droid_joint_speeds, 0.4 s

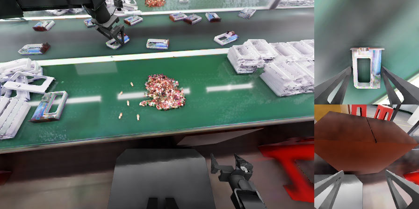R joints 55 7 -8 -116 -3 -1 3, 243 -284 -255, 86 -9 -51, -2 -99 15, 99. L joints 100 -33 -112 66 103 -4 -64, 715 217 13, 22 -15 -97, -56 -83 0, 73. Torso joints 200. Base. Camera 219 25 265, 50 0 -87, 0 -100 0

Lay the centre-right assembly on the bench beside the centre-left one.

[0.00, 0.00, 0.00, 0.00, 0.00, 0.00, 0.00, 0.01, 0.00, 0.00, 0.01, 0.01, 0.00, 0.00, -0.02, 0.53, 0.000, 0.000, 0.000, 0.000]
